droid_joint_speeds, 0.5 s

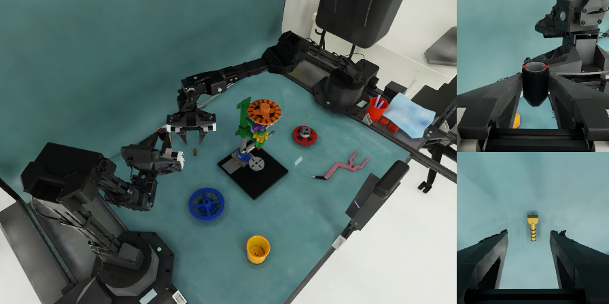R joints -22 56 -53 7 83 107, 201 96 43, -9 11 -99, -65 -76 -3, 35. L joints 32 -4 78 -7 -75 2, 195 201 162, 63 -78 1, -78 -63 0, 22. Camera -332 450 824, 43 -42 -80, -69 -72 0

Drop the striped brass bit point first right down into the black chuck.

[0.00, 0.02, 0.04, 0.00, -0.06, -0.01, 0.49, 0.00, 0.00, 0.00, 0.00, 0.00, 0.00, 0.89]
